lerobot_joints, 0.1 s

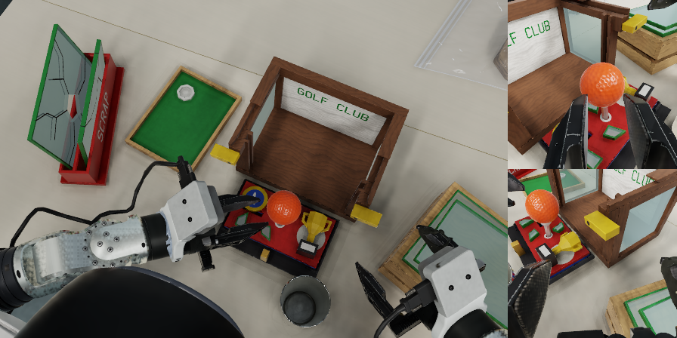R joints -13 -46 -10 -26 31 41 51, 278 -123 112, 49 76 -42, 84 -54 0, 83. L joints -5 51 -19 -47 -41 27 2, 247 42 100, 68 -68 -26, -71 -71 0, 27. Camera 99 -34 681, 32 17 -93, 46 -89 0
{"right_j1.pos": -12.8, "right_j2.pos": -46.2, "right_j3.pos": -9.7, "right_j4.pos": -25.7, "right_j5.pos": 31.4, "right_j6.pos": 41.0, "right_j7.pos": 50.8, "right_grip.pos": 100, "left_j1.pos": -5.4, "left_j2.pos": 51.2, "left_j3.pos": -19.4, "left_j4.pos": -46.7, "left_j5.pos": -40.7, "left_j6.pos": 26.9, "left_j7.pos": 2.4, "left_grip.pos": 32}

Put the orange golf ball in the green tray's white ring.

{"right_j1.pos": -12.8, "right_j2.pos": -46.2, "right_j3.pos": -9.7, "right_j4.pos": -25.7, "right_j5.pos": 31.4, "right_j6.pos": 41.0, "right_j7.pos": 50.8, "right_grip.pos": 100, "left_j1.pos": -5.4, "left_j2.pos": 51.2, "left_j3.pos": -19.4, "left_j4.pos": -46.7, "left_j5.pos": -40.7, "left_j6.pos": 26.9, "left_j7.pos": 2.4, "left_grip.pos": 33}
